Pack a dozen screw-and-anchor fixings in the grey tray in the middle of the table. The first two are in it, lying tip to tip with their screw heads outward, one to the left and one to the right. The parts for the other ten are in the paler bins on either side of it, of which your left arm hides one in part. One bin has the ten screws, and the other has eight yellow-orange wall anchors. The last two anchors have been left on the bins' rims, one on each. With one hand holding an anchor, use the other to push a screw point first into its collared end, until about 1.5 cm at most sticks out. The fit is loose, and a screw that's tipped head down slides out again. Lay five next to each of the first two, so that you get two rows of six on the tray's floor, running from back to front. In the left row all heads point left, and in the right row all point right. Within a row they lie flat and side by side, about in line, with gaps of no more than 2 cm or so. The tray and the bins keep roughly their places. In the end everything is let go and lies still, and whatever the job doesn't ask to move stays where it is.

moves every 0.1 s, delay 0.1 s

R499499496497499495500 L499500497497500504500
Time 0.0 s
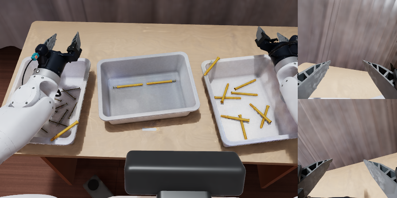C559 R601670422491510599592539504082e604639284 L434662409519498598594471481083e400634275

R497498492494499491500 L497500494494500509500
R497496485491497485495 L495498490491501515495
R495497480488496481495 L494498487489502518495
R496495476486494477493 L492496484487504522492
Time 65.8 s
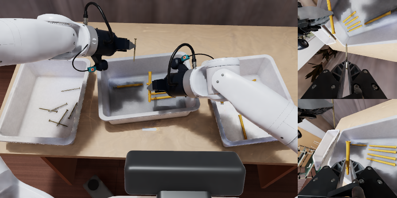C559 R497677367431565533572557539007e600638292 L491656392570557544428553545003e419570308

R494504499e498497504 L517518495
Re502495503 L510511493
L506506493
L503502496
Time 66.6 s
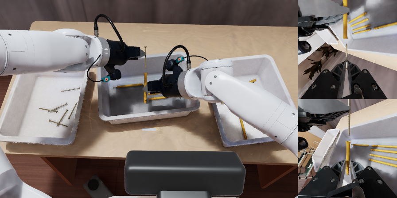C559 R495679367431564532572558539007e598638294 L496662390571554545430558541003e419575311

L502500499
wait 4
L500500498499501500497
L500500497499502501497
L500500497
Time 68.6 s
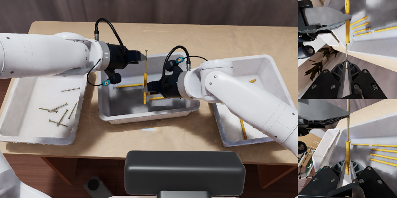C559 R495679367431565532572558539007e598638294 L497663387572555543430558542003e418575310

L499503498
L499503498
L499503498
L499503498
L499502498
L499501501
L499499504
L499497506
R500502499 L500495508
L500495506
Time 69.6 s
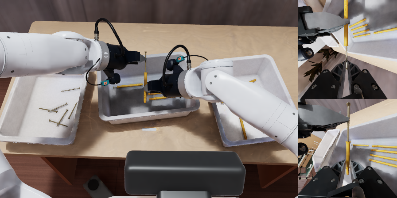C559 R495679368430564532572558539007e598638294 L496664387572556542430558542003e418575310

L500497504
L500498502
L500498501
L500499500
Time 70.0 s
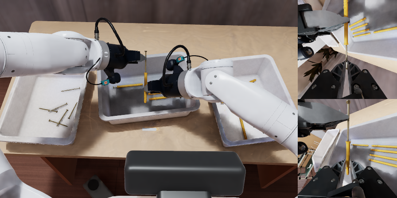C559 R495679367431564532572558539007e598638294 L497664387572556542430558542003e418575310

L500499500
L500499500
hold
L500498503
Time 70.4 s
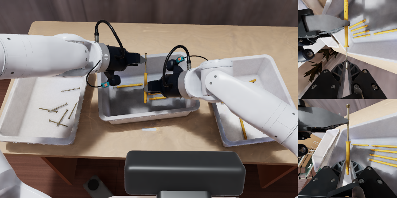C559 R495679367431564532572558539007e598638294 L497665386572556542430558542003e418575310

L500497503
L500497503
L500497503
L500498502
L500498502
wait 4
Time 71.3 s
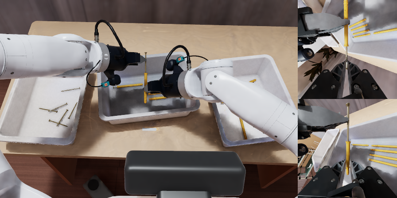C559 R495679367431564532572558539007e598638294 L496664386571556542430558542003e418576310

L500501498
L501503495
L501506491
L500508489
L500509487
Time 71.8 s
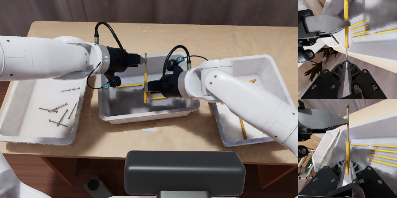C559 R495679367431564532572558539007e598638294 L497665385571555543430558542003e417576310

L500510486
L500510487
L500510488
L500508490
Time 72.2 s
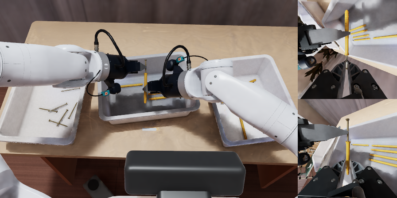C559 R495679367431564532572558539007e598638294 L496668381571555543430558542003e416576309

L500507491
L500505494500500500514
L500504495500500500514
L500503496499501500510
